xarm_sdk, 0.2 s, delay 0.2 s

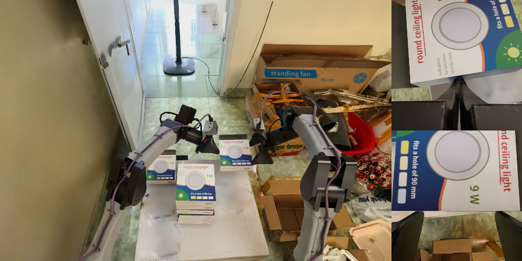R 415 -228 157, 1 79 -62, 100 -5 -5, 86. L 433 -89 144, -21 -93 -31, -98 22 1, 0. Camera -60 16 835, 66 -2 -75, -1 -100 2
right.set_servo_cartesian([414.9, -227.6, 157.2, -175.5, -51.9, 83.6])
right.set_gripper_position(842)
left.set_servo_cartesian([433.5, -89.2, 144.1, 177.4, -71.9, -100.0])
left.set_gripper_position(0)

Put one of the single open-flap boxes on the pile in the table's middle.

right.set_servo_cartesian([413.0, -178.0, 254.4, -178.2, -53.3, 80.5])
right.set_gripper_position(850)
left.set_servo_cartesian([432.5, -48.5, 251.1, 184.2, -74.5, -102.2])
